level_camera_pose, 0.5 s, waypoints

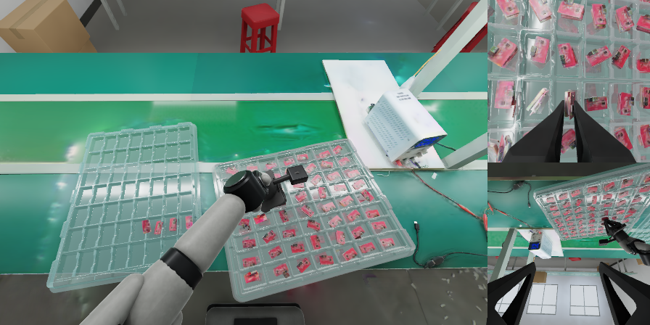R 312 261 -51, 2 81 58, -100 2 0, 89. L 109 571 194, 50 87 -1, 23 -14 -96, 13. Camera 615, 1 87 49, 100 -1 0
R578565237502581558400502500089 L527643299550587499523486404013

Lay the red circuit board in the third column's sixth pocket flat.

L527642301548587512523500403022
